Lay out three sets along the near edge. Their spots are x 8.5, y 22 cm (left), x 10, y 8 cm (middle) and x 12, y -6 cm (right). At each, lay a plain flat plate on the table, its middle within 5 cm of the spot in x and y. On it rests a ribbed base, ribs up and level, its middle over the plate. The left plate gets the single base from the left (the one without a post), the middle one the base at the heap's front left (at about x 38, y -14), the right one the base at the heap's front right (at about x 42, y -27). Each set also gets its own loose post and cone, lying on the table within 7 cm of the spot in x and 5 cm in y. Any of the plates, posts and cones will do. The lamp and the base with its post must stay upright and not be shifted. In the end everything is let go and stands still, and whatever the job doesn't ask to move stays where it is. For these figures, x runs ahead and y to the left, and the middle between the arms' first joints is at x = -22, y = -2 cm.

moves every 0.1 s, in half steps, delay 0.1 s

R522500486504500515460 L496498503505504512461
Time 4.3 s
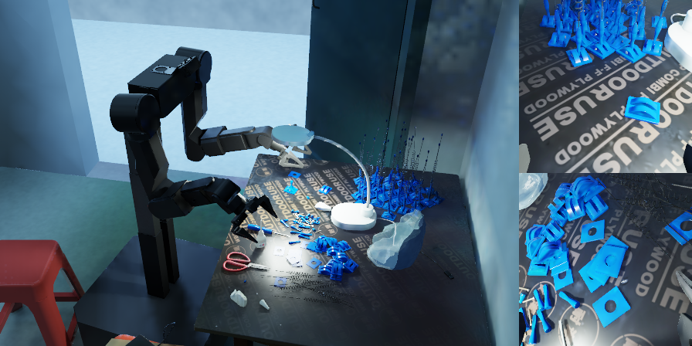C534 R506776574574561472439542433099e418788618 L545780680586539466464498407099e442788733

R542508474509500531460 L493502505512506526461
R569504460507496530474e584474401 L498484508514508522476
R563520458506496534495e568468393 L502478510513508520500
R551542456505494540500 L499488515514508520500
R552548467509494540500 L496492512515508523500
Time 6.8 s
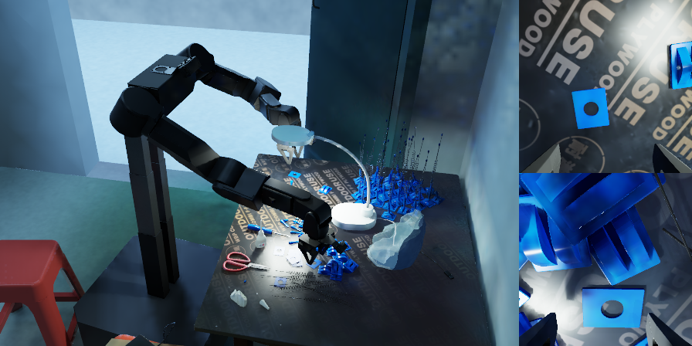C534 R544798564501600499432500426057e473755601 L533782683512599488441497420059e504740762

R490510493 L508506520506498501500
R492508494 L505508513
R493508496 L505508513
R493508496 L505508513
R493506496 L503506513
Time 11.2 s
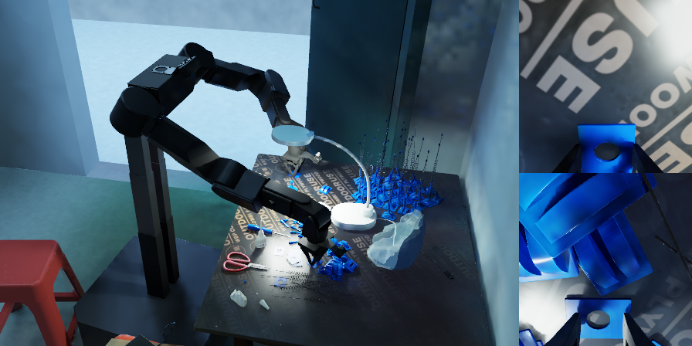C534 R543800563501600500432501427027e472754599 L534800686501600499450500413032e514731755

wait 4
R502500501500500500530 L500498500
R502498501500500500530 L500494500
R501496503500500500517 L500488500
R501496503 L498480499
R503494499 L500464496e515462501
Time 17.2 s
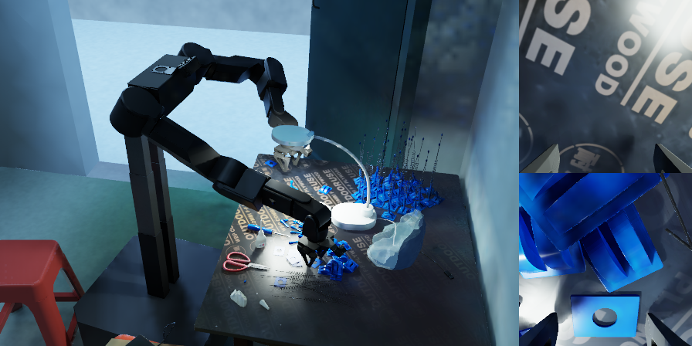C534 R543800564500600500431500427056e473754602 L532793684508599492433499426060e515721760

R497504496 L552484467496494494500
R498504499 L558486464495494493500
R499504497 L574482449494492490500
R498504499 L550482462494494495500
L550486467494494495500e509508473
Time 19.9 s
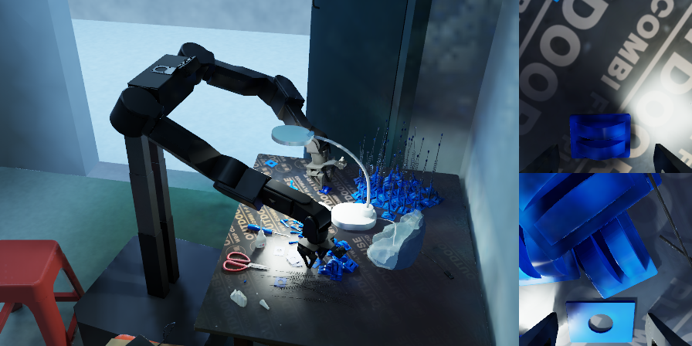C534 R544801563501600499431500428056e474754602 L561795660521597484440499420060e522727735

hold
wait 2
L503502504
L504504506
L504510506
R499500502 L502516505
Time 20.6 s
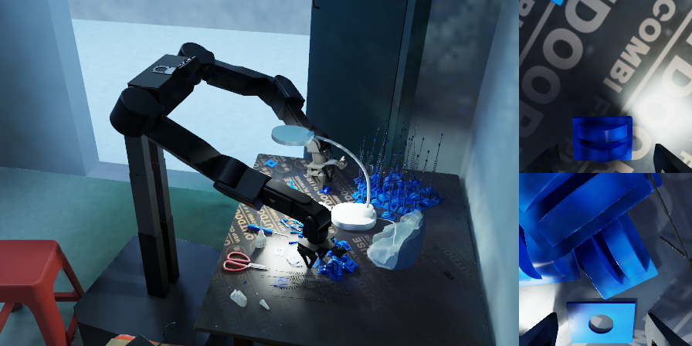C534 R544801563501600499431500428056e474754602 L562795660521596483440499420060e522728735

R500498500 L500514504
L499512502
L498512499
L498514499
L496514498
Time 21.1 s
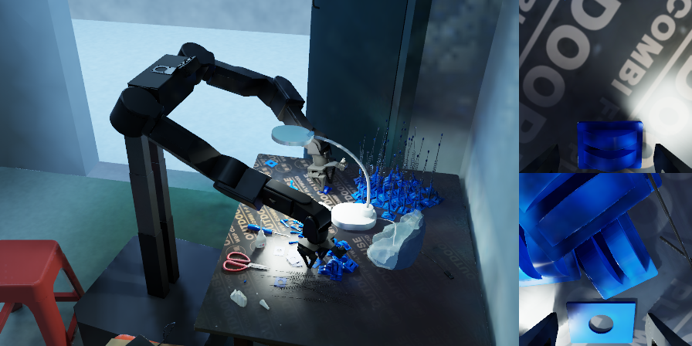C534 R544801563501600499431500428056e474754602 L562798661521596484441499420060e522729735

L497510496
R500498500 L497508496
L495506496
L495504497
R502496501 L496504498
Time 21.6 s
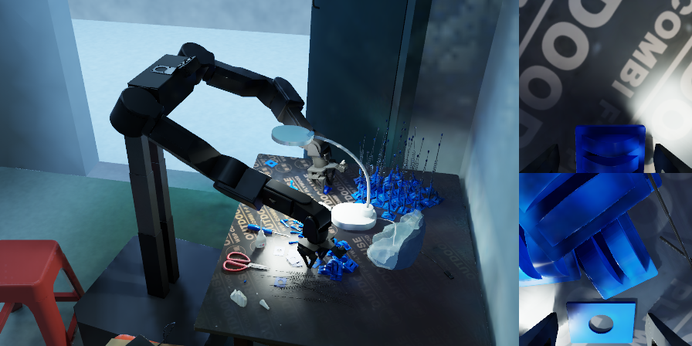C534 R544801563501600499431500428056e474754602 L562799660521596483441499420060e522729735

L496504498
L497504496
L496502498
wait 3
R500500496
hold
hold
R497500496
R498500495
R499500497498500499472 L502500501500500500471
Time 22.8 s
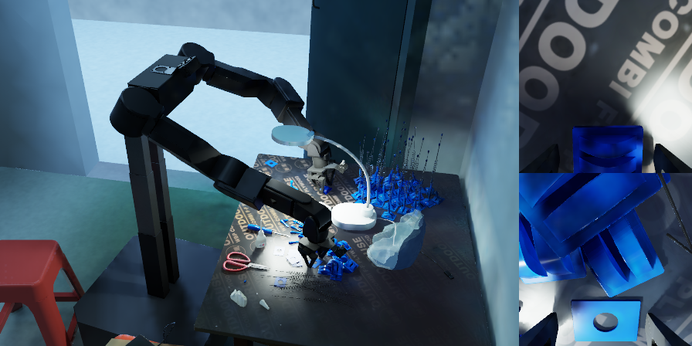C534 R544801564501600500431500428056e474754602 L562799660521596483441499420060e522730735

R499500497500500500472 L500500500500500500471
R499498497500500500485 L500500500500500500484
R499500497499500502490 L497504501500502500495
R499500497500500500490 L499504502500502500495
R500500500500500500490 L498504504502500501495
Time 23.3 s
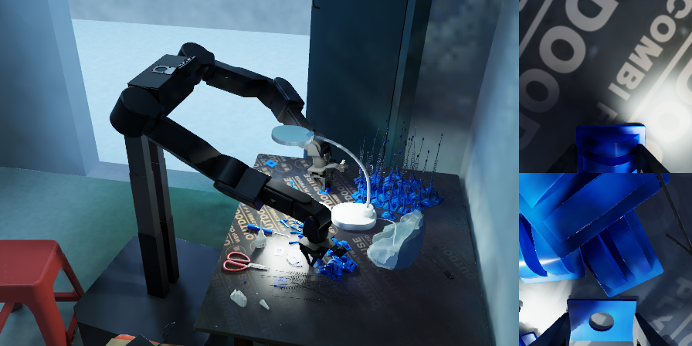C534 R544800564501600500431500427040e474754602 L562799660521596482440499420037e522730735

L498504504502500501505
L497504501
L499504502
L499504502
L499502502
L499502502
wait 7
R500498500 L499500502500500500525
R500496500 L499496502500500500525
R500486500498500499490 L500490500500500500516
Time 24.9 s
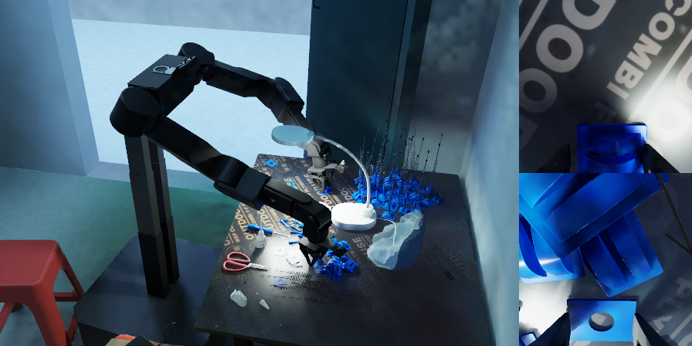C534 R544800564500600500431500427040e473754603 L562799660521596483440499420059e522729735

R501480498497500496490 L501488498
R507470495487496485490 L503490499
R512470499479492479490 L505490498
R510476503475490474490 L505490498
R510476498476486472490 L505490498
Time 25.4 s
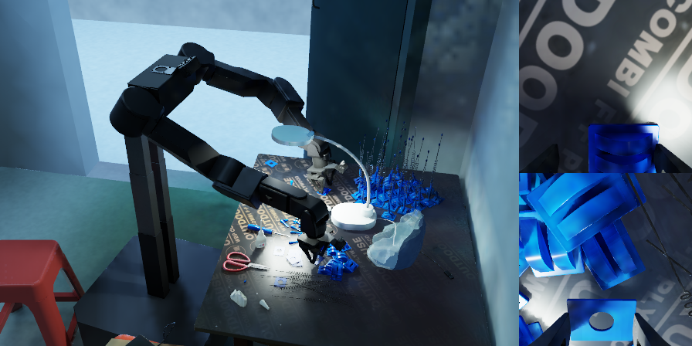C534 R545795562513598488435500424040e471758607 L562799660520597484440499420061e522729735

R504482497486494482490e477528511 L504490497e502498501
R485484526497494496490 L503494499
R484488523497492501490e482520509 L504494497e500498500
R495494511e486514497 L504494500e500498500
R485492531499492502490 L504494500
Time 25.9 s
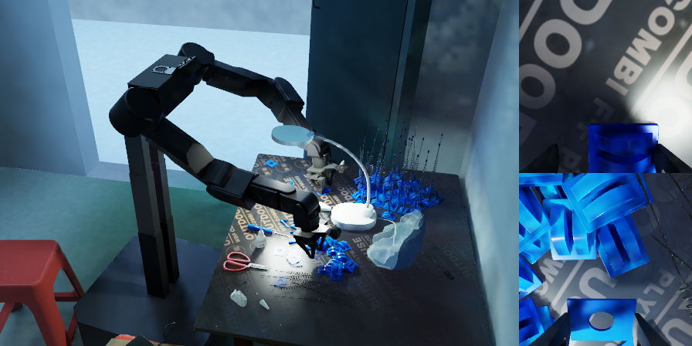C534 R544792565521597485439501420040e466764611 L561799660520597484440499420061e522729735

R483490525498492504490e482516505 L504494500e500498500
R491496509e484514492 L504496500e500498500
R488492525499492502490 L502496501
R486494520499492502490e483514498 L502496501e500498500
R491498505e482512487 Le500500500
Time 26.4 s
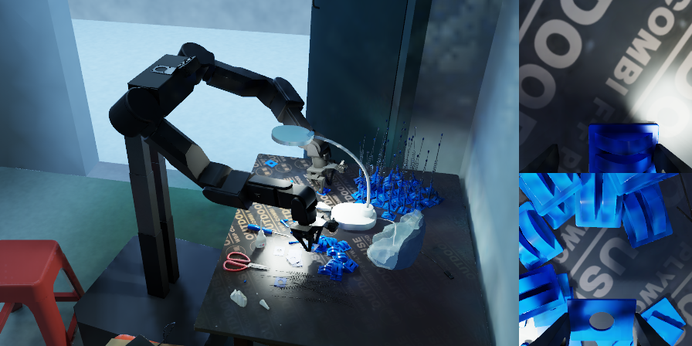C534 R541791572520597488444501417040e463767611 L561799660520597484440499420061e522729735

R496498498
R495496484
R495498487
R495498491
R496498494
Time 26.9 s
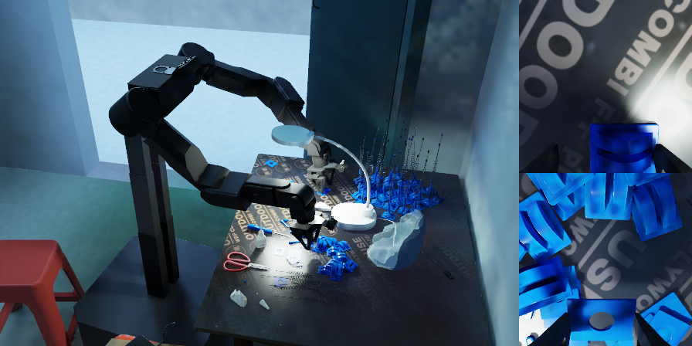C534 R541791572520597487445501417040e462768610 L562799660520597483440499420061e522729735

R497500496
hold
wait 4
R500496496499500497490e498500495
R502484487495502493490e492502480
R504468478490504488490e485504459
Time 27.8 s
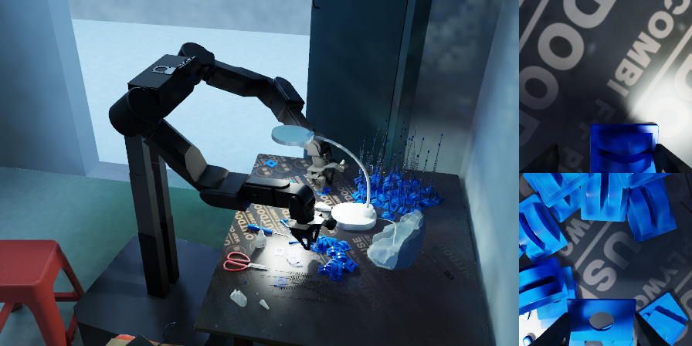C534 R541790571522597486444501417040e460769607 L562799660520596483440499420061e522729735

R506456474484502483490e477504442
R507452481481500480490e469504431
R502460501483494480490e463502426
R495476520485488486490e459500424
R487494536488486492490e459496429
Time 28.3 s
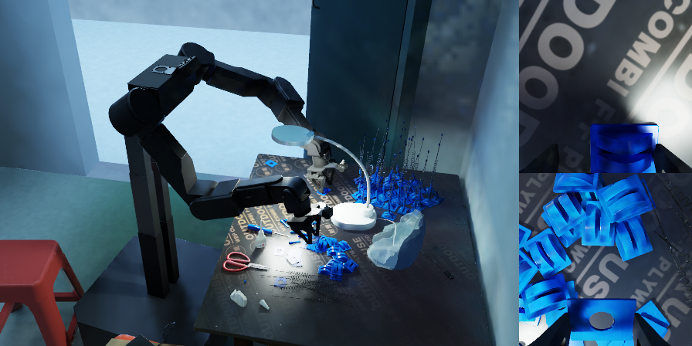C534 R542781570538590478445502417040e453769592 L562798660520596483440499420061e522729735

R478512549493484496490e461494434
R470526557496482500490e462492441
R464536551497484505490e466494452
R466534541499486506490e475494465
R479520525498490504490e486496480
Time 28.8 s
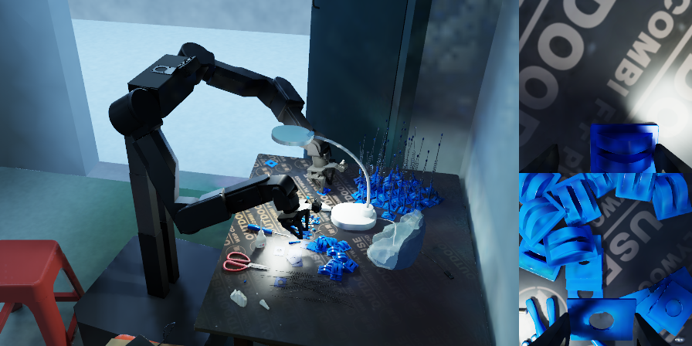C534 R534788583538591482456501410040e444768578 L562798660520596483440499420061e522729735

R491504509e495498493
R501496503
R504496502
hold
R504498502
R504498502
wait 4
R490494529505494504490 L497500496
R479490556506488510490 L495500493
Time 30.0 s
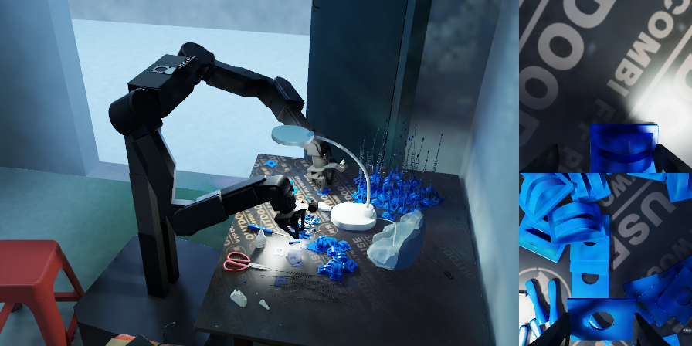C534 R532789584536592483458499409040e444765574 L562798660520596483440499420061e522729735

R482482565505486509490 L491500491501504498500
R473480542493482510490e540406419 L491500491
R467476535495484506490 L487502489
R462488546496482509490 L489504490
R456500558501482512490e528448476 L491506491
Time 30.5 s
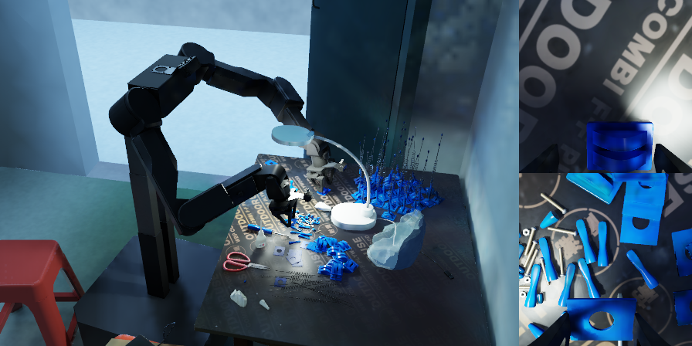C534 R523788602528596493468502405040e450751564 L561798659522596483440500420061e522729735

R452500548499482511490 L493506492
R462488537498484508490 L494508495
R456498545502486510490e527460491 L494510495
R452500548499484511490 L494510495
R455498542499484511490 L493512496
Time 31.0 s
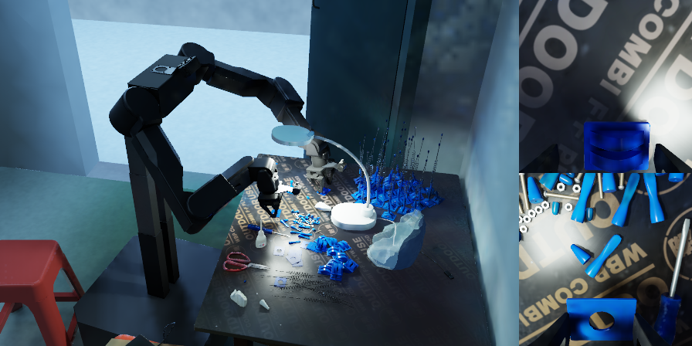C534 R511790615516599497480501402040e456743562 L561798659522596483440500420061e522729735

R456502545502484510490 L493514496
R454502553501482512490 L493514496
R455502551501482512490e534476517 L492516498
R462504555500482509490 L490516497
R466506555501484507490 L490516497
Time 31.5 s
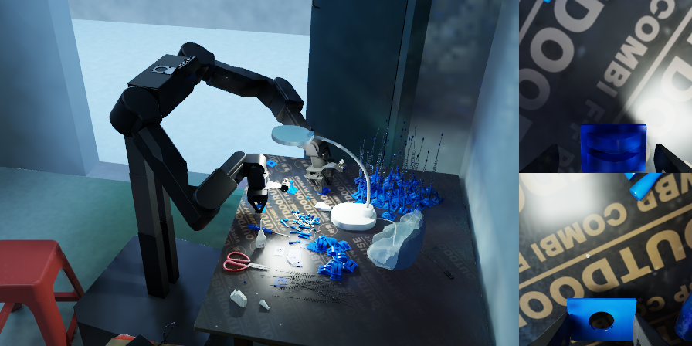C534 R499792623505600499491499400040e461739563 L561798659522596483439499420061e522729734

R469508549501486507490 L492514498
R473506540502488505490e528484520 L492514498
R481504531503490504490e526478515 L492514498
R499500515499492497490 L492514498
R502510510 L494512499
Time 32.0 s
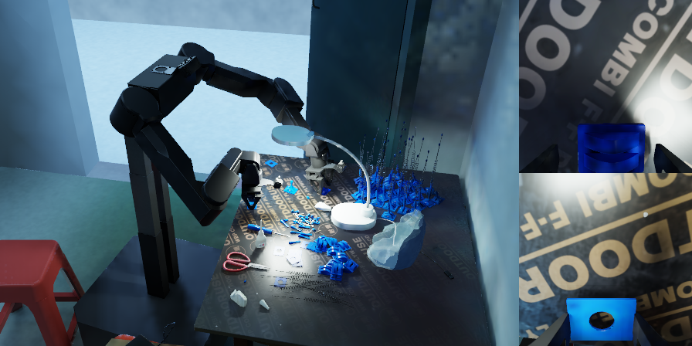C534 R494795630500600500498500400040e466737567 L560799658521596483439499421061e522730734

R500516509 L498508499
R502514510e512492508 L501504503
R500514509e514486507
R505510504
R513504502 L500504500
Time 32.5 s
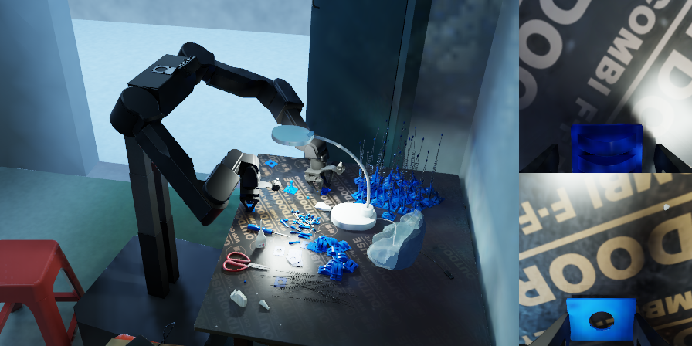C534 R493798631499600500499500400040e467737568 L560800658521596483439499421061e522730734

R507508504
R505508504
R505506504e513490506
R505504504e513488506
R507500504
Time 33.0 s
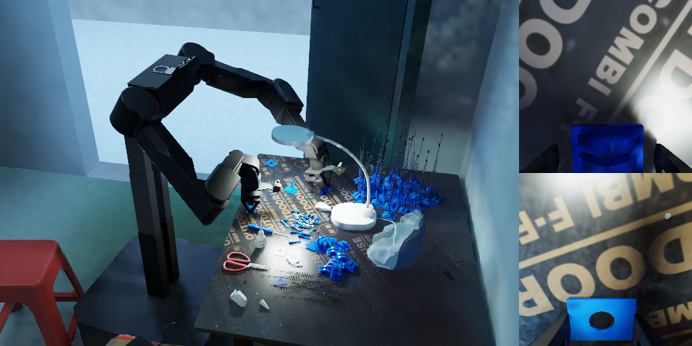C534 R492800631499600501499501400040e467736568 L560800658521596483439500421061e522730734

R506498505
R506498505
R506498505
R507498504
R506498501
hold
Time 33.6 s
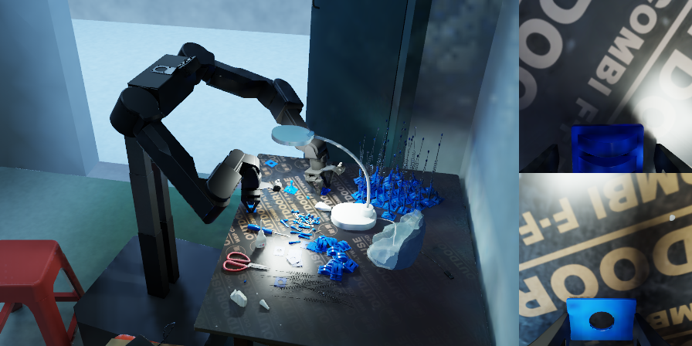C534 R493800632499600500499500400040e468735568 L560800658521596483439500421061e522730734

hold
hold
hold
L500502500500502500471
L500502500500502500471
L495502497499502502483
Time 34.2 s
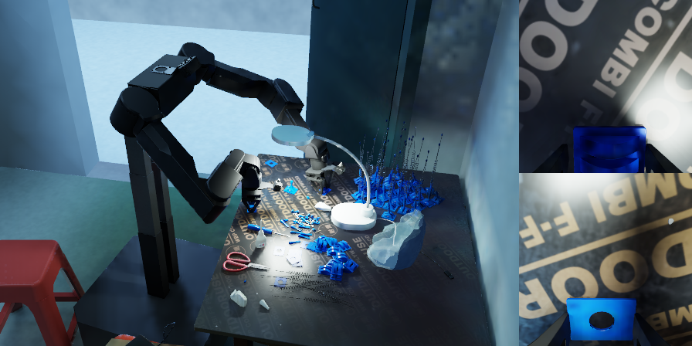C534 R493800632500600500500500400040e468735569 L560800658522596483439500421043e522730734

L495500497499502502489
L496500500499500502489
L496500500499500502489
L496498498
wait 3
R500500500500500500518 L498496499
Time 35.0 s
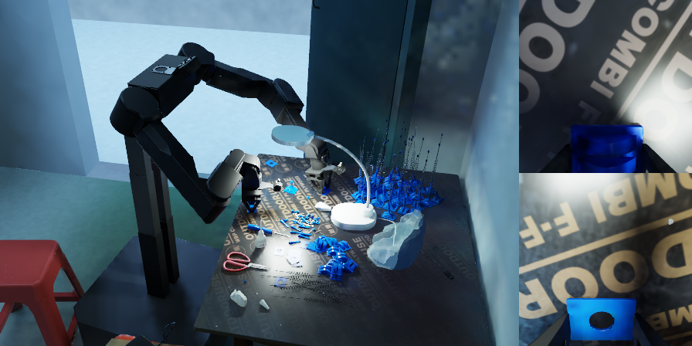C534 R493800632500600500500500400040e468735569 L560800658522596483438500421043e522730734

R500500500500500500518 L500494500
R500500500500500500513 L501488503
R500498500 L501480503
R500492500 L504464502
R500488500 L505452498
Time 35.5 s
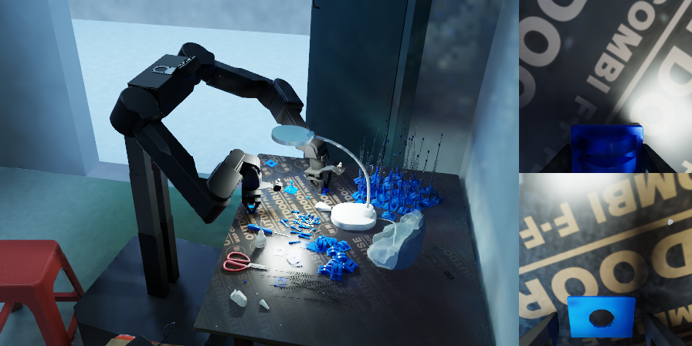C534 R494799632500600500499500400055e469734568 L558799658519597484438500422043e522730736

R520478483501502494500 L492450521
R540472468501504489500e497466474 L473456545498502495490
R552466452500508487500e492460467 L457468559
R539472457500508491500 L470482539
R535486446499510493500 L463490531500506500490
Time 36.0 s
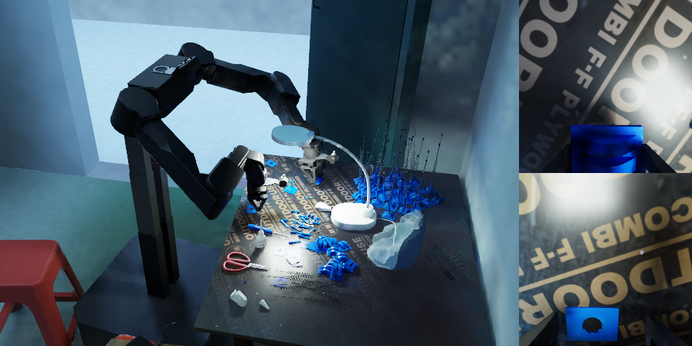C534 R502793627507600500499500400055e469729566 L552792666520596483438500422043e520727745

R541490440500508491500 L456488539
R549486424500514487500 L448486557500504500490e469502567
R537486438498514490500 L467494549e474504552
R533490443499510493500 L464492536497502501490
R541490440501506489500 L460486536497504496490
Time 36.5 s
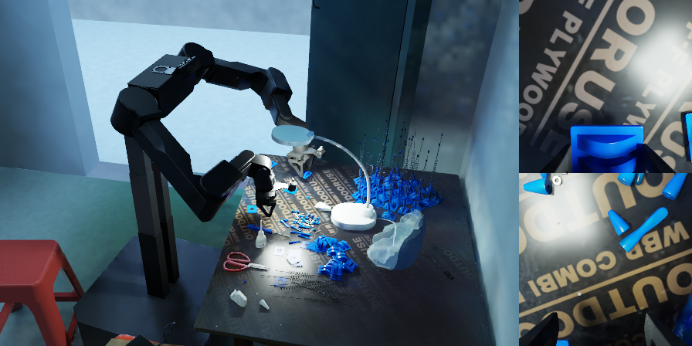C534 R510792619514599500497500400055e465726560 L542792675518597483435499424043e515727756

R548490417498514486500 L452484552497504496490
R531492433497514492500 L466494546
R529494441499510493500 L467492540500502500490
R538492436501508489500 L461490539499504497490
R541494411499514488500 L447492554
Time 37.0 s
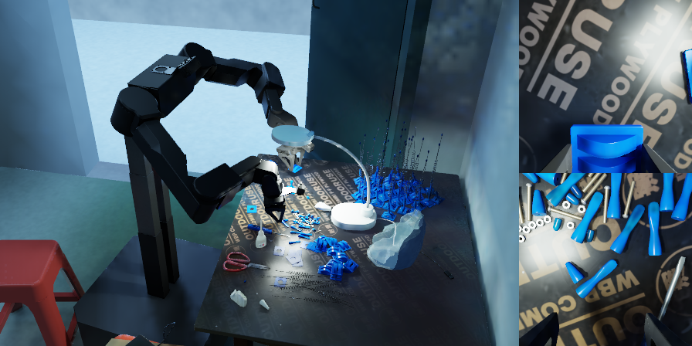C534 R520791607524597499494500400055e461725555 L532790684519596481432499426043e510725765

R525496430499512493500 L466494546
R523498435499512493500 L464496538500504500490
R531498433499510488500 L457498541498506499490
R533500414499514488500 L446502560
R519502429498512495500 L465500548e467490540
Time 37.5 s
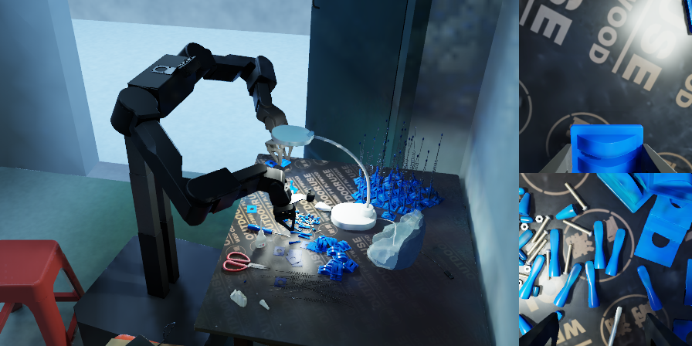C534 R530789593534594496489500401055e457724552 L522791695519596481432499427043e503723775

R520502432498510495500 L463502535503504499490e469494532
R527502431501508489500e474512485 L458504535
R529502409499514488500e469514482 L449504553500504500490
R510510425500514496500 L469500545
R508512428500512496500 L488508521
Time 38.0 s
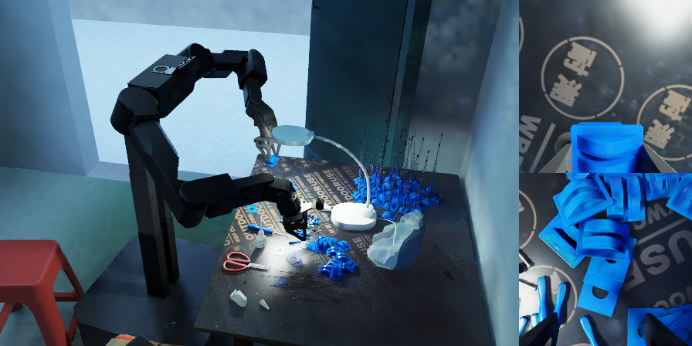C534 R537789580541591493485500401055e454724550 L512793706518597482430500428043e496720783

R520508427500510491500 L500514500
R520510410498514490500 L498522499
R508512426498512495500 L498518499
R498516432499512497500 L502512501
R501514440500508496500 L504508502
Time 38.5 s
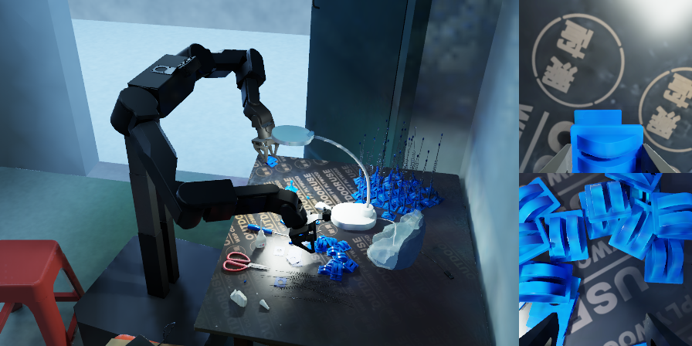C534 R544790569549587491482499402055e452725549 L511796705518596481429499429043e495720784

R497514438500510496500 L502508501
R493512441500510496500 L502508501
R492512449501508498500 L502506501
R491512455500508500500 L502506501
R491508460501508498500 L502504501
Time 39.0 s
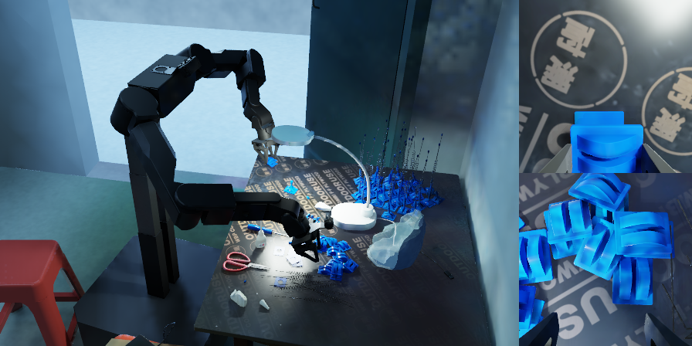C534 R546792561552585488480499402055e451725548 L511797705519596481429499429043e495721783

R493508465501506498500 L502504501
R489508468502506501500 L503504499
R490512471502506501500 L502506501
R494514477502506501500 L502506501
R494516481502506501500 L502504501
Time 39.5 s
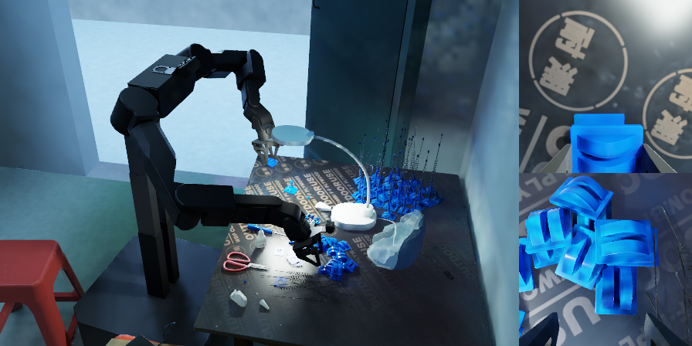C534 R547793557552584487478498402055e451726548 L511798705519596481429499429043e495721783

R493512488
R489508490
R490506493
R490506493
R495504497
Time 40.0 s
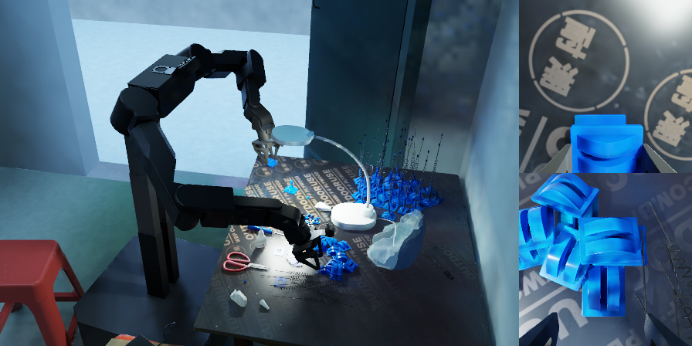C534 R546794556552584487477499403055e451726548 L511798705519596481429500429043e495721783

hold
hold
hold
hold
R497502496500500500490 L500500500500500500518
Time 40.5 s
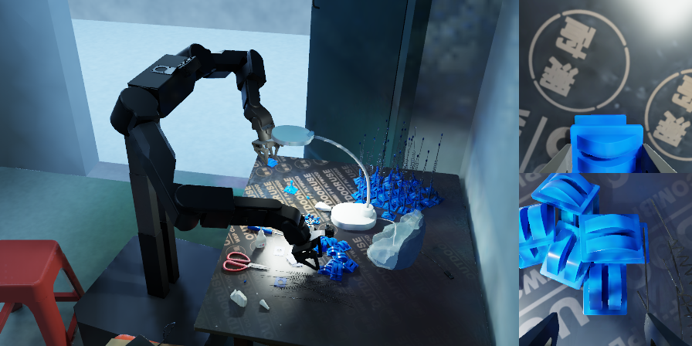C534 R546794556552584487477499403055e451727548 L511798705519596481429500429043e495721783

R497506496500500500490 L500500500500500500518
R498510495500502500494 L500498500500500500513
R501512494
R504512493 L500492500
R508514497 L500488500
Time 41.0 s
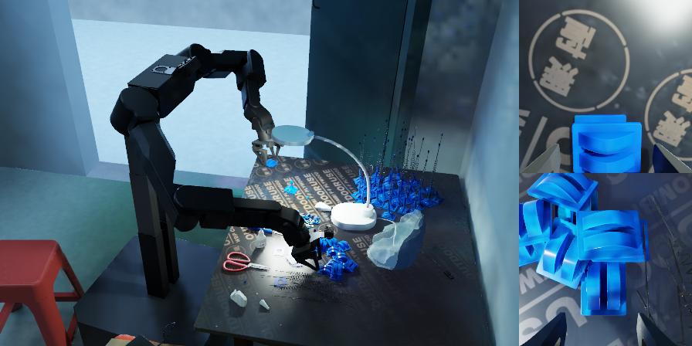C534 R546796555552584487476499403045e450727549 L511798705519596481429500429059e495721783

R508514497 L502474501
R508514502 L504460502
R511512510 L525448517
R513508515 L548446539
R511508514 L565450559502496492500
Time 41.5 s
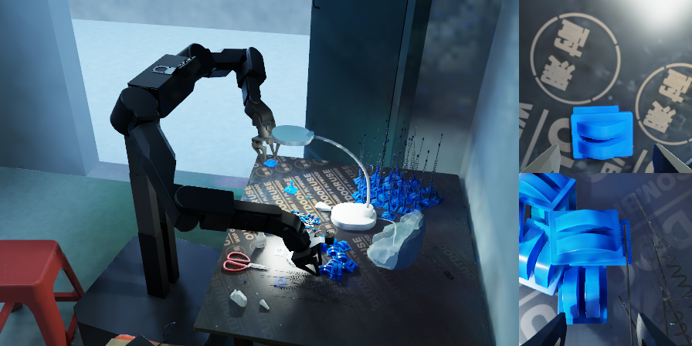C534 R546798552552584486475499403045e451728549 L512792707516597480427497432059e493717785

R509506513 L549466542501494494500
R507506512 L550472543500494496500
R508506515 L550474547
R508508515 L570468566504492493500
R508506515 L557474552504490493500
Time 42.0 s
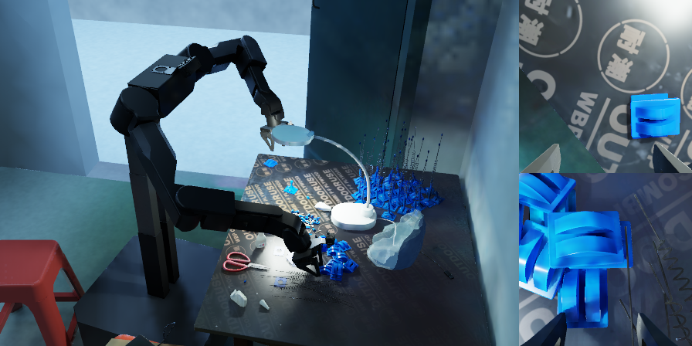C534 R547798552552584486475499403045e451728550 L522786717516597480427498432059e489707791

R508506515 L544484537502494496500
R508506515 L535490528
R508506515 L542488536501494494500
R505506512 L538486536501494494500
R501506507 L528488529
